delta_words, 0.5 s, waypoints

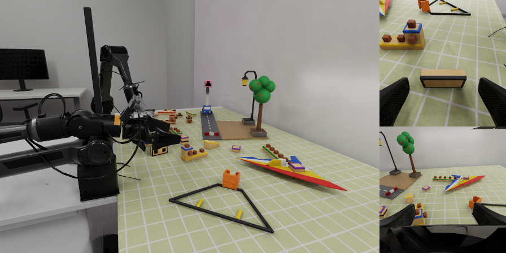R -54 184 566, 92 20 35, 35 5 -94, 100. L -124 289 740, 48 49 -72, -83 0 -55, 93. Camera 319, 0 28 96, 100 -1 0

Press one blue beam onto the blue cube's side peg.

L right 7 down 10 near 8 tipaway 1 tipleft 1 close 40
